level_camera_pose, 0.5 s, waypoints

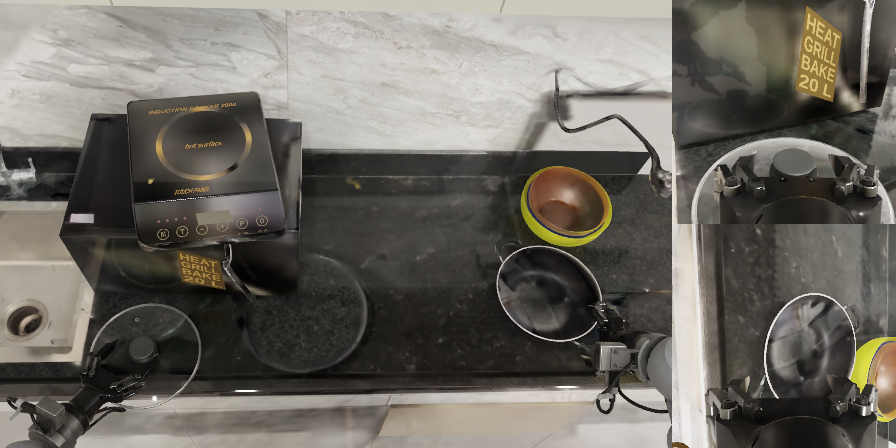R 522 1083 451, -5 85 53, -2 -53 85, 86. L -329 1202 449, 42 32 85, 90 -4 -44, 80. Camera 1250, 4 85 53, 100 -5 0
R631771363495585553498447585086 L418801362542532585590496456080

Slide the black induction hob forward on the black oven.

R631771363495585552498447585088 L416793358543532584589497455088
